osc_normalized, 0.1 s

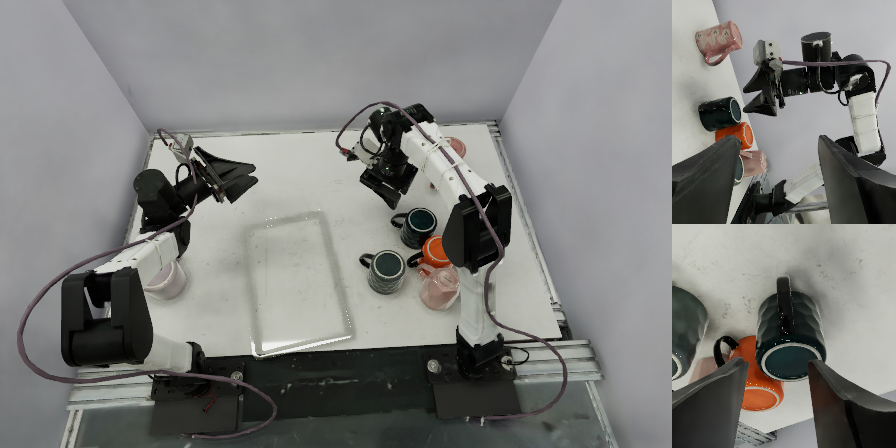R 380 -174 153, 9 7 -99, 80 -59 3, 43. L 374 162 282, 60 -80 5, -24 -12 96, 57. Camera -139 -7 919, 51 -2 -86, -5 -100 -1

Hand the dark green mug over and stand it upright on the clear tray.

[-0.005, 0.004, -0.024, -0.018, 0.027, 0.015, 0.01, 0.002, -0.005, -0.010, -0.009, 0.014, -0.012, -0.35]
